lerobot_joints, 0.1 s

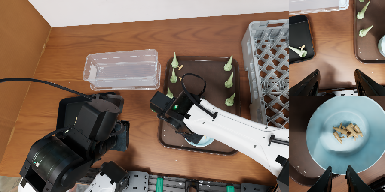R joints 60 105 76 -65 5 93, 181 10 89, 3 -10 -99, -57 -82 6, 18. L joints -29 45 64 -83 -12 -23, 150 205 249, 50 -3 -87, -6 -100 0, 43. Camera 40 24 754, 37 22 -91, 10 -98 -19
{"right_j1.pos": 59.9, "right_j2.pos": 105.0, "right_j3.pos": 76.0, "right_j4.pos": -64.6, "right_j5.pos": 4.5, "right_j6.pos": 93.1, "right_grip.pos": 19, "left_j1.pos": -28.9, "left_j2.pos": 44.7, "left_j3.pos": 63.6, "left_j4.pos": -82.6, "left_j5.pos": -11.6, "left_j6.pos": -22.8, "left_grip.pos": 46}

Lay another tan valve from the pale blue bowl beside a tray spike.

{"right_j1.pos": 59.3, "right_j2.pos": 104.1, "right_j3.pos": 74.7, "right_j4.pos": -64.7, "right_j5.pos": 5.4, "right_j6.pos": 94.1, "right_grip.pos": 20, "left_j1.pos": -28.9, "left_j2.pos": 44.7, "left_j3.pos": 63.6, "left_j4.pos": -82.6, "left_j5.pos": -11.6, "left_j6.pos": -22.8, "left_grip.pos": 47}
